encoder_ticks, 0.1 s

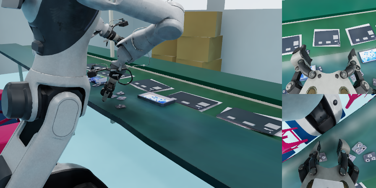R joints -11 -68 -29 -104 -55 -43 29, 150 6 36, -37 24 -90, 57 82 -2, 56. L joints 89 -85 -94 -127 79 -8 -63, 460 246 239, 82 -12 -56, -15 -99 -1, 121. Camera -422 -1025 428, 58 75 -30, 79 -61 0
1920,1269,1719,859,1418,1554,2380,56,3060,1080,981,604,2941,1961,1330,121

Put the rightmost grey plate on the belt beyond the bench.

1927,1312,1711,817,1492,1636,2460,56,3060,1080,981,604,2941,1961,1330,121
